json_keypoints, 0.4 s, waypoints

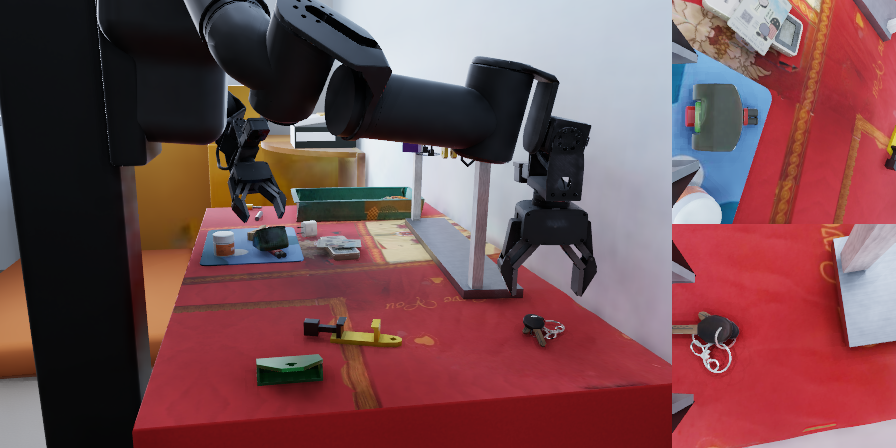R 461 -404 62, 3 3 -100, 97 -23 2, 79. L 96 77 69, 26 -65 -71, -93 -38 1, 72. Camera 73 -1070 334, 15 96 -24, 99 -15 0
{"right": {"points": [457.3, -406.9, 182.3, 412.6, -392.3, 61.3, 509.0, -415.2, 63.5]}, "left": {"points": [65.2, 154.9, 154.6, 53.8, 59.5, 69.3, 138.8, 94.1, 68.6]}}

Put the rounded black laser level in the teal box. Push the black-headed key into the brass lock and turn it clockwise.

{"right": {"points": [470.3, -396.1, 180.7, 421.8, -385.4, 60.8, 518.2, -407.2, 60.6]}, "left": {"points": [64.4, 140.3, 149.4, 54.1, 44.9, 64.1, 138.3, 79.3, 64.0]}}
